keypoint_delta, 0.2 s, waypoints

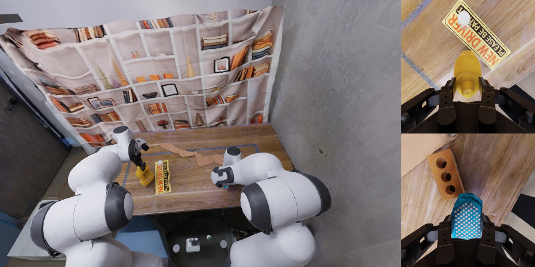R 147 988 506, 0 100 0, 42 0 -91, 41. L -401 874 556, 0 100 -1, 82 -1 -57, 39. Camera 1088, -2 72 69, 100 3 0

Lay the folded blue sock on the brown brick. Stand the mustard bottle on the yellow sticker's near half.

R540510566513500460489499539 L593511488466501523530500480
